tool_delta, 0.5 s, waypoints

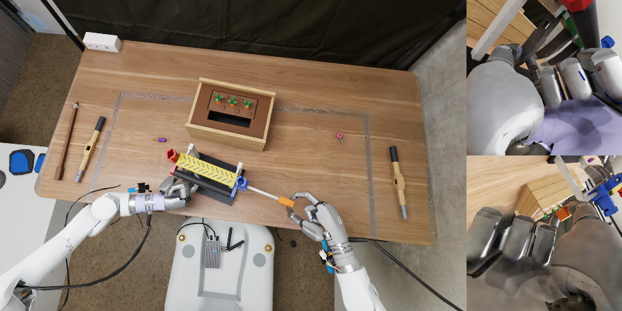R 167 719 50, -77 53 35, -44 -4 -90, 17, tips -60 -147 228, -57 -174 229, -30 -142 132, -10 -145 128, 10 -152 121. L -140 797 170, 45 -13 88, 89 -5 -46, 5, tips -50 165 210, -50 180 213, -24 158 120, -4 160 116, 15 166 107. Camera 882, 0 96 27, 100 0 0

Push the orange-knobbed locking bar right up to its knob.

R500500500500500500483t500500500i500500500r500500500l500500500 L514499510499515502495t500500500r500500500
